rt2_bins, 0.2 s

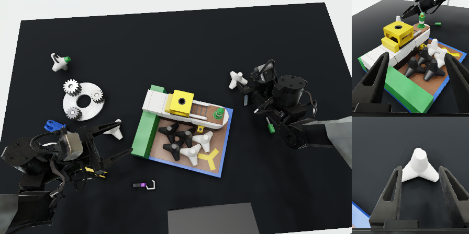R 529 -199 66, 84 25 -49, 29 -96 1, 40. L 346 161 179, 37 -92 -9, -93 -37 -3, 63. Camera 230 41 677, 30 -2 -95, -7 -100 0

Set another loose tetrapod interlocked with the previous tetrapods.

0 140 130 120 126 130 126 146 128 128 128 128 128 128 82
